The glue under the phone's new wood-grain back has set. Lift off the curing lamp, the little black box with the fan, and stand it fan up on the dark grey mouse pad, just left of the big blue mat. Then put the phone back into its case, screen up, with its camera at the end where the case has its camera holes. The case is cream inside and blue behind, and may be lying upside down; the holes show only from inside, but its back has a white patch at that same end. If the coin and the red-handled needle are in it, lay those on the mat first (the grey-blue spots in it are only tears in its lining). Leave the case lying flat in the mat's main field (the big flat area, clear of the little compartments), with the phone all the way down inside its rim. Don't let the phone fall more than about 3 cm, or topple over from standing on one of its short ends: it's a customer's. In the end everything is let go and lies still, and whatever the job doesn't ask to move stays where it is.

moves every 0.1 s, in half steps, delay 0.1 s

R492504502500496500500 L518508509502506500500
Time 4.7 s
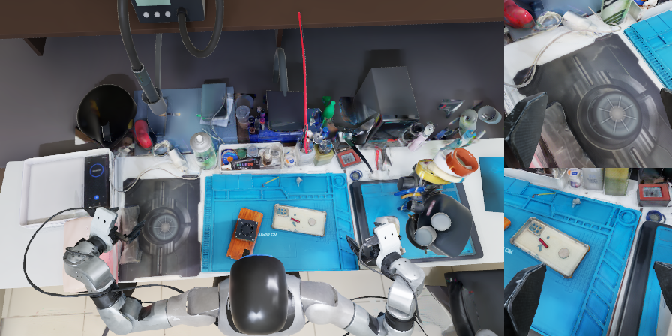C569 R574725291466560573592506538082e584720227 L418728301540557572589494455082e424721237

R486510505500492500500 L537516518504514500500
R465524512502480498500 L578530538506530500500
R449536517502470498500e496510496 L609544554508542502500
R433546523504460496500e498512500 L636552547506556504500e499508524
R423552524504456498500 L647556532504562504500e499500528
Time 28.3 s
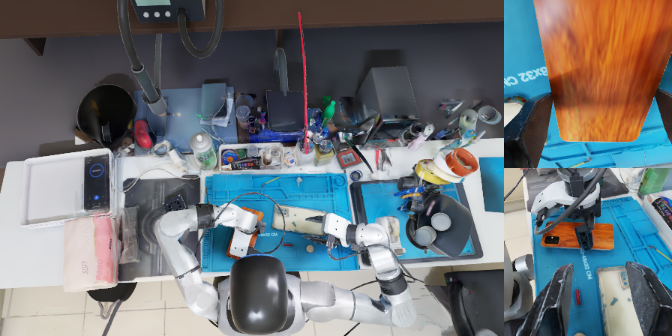C569 R536722291415548522524500597039e588714242 L498761298502600509404500528074e452703289

hold
hold
R498500502502498502540 L502484500494498496490
R498500502504498504540 L504466498490496491490
R496498502508496508528 L518456497471490476490
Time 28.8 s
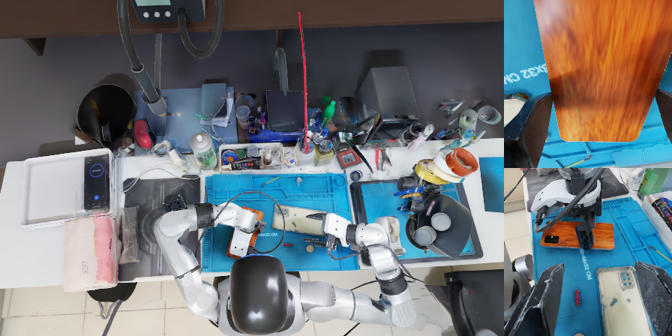C569 R535722291414546521524499597072e588715241 L498758298504600507404502526074e452703289

R496496504509494512509 L530454492456486462490
R494494504515492517500 L538456492444484451490
R492492506519490521500 L541456490443482447490
R490492505521488523500 L542456492443482447490
R488492505521488523500 L544452494443482447490
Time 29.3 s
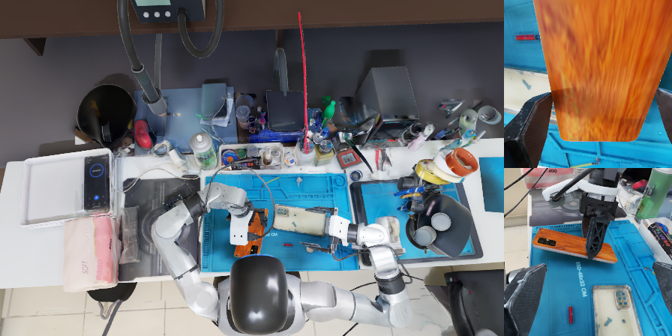C569 R534719292407530521519491598081e588720241 L504750297535589473408538506074e450706289

R490492505521488525500 L544450496443482447490
R488492503521488525500 L544448498443482445490
R488492503521486525500 L542446500445482445490
R488494503521486523500 L542442502445480445490
R488494503521486523500 L540440504445480445490
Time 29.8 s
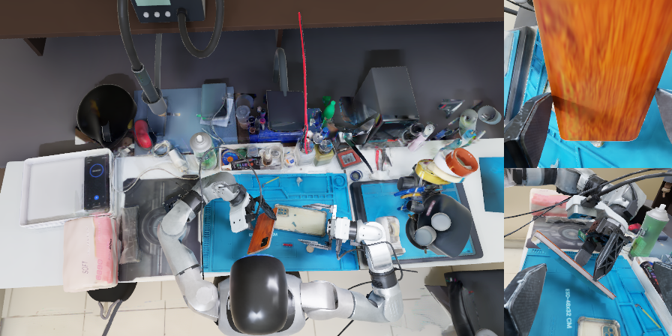C569 R532716294401507516514477596081e586729244 L513741296569552449429564470074e451717290

R488494501521488523500 L540440504443480445490
R486494501521488523500 L540440504443482445490
R486494499521488523500 L538438506443480445490
R488494499519488519500 L536438508443480445490
R488496497515488515500 L534438508443480447490
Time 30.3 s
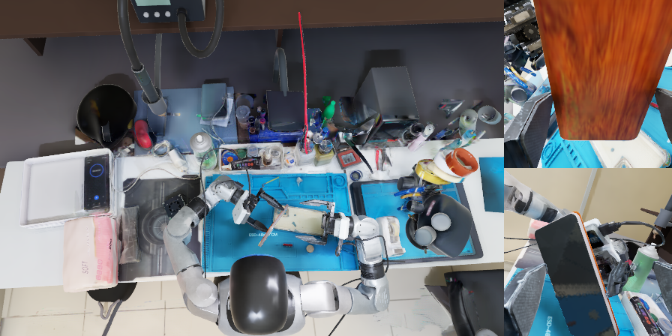C569 R530714295401485508512465593081e582738249 L521731298587498451463563432074e452728289

R490498497513490511500 L532442506447484449490
R490498497511492511500 L530446506450484453490
R492498498508494506500 L522458503464490464490
R492498496506496502500 L512468501477492475490
R492500494 L506478498489498485490
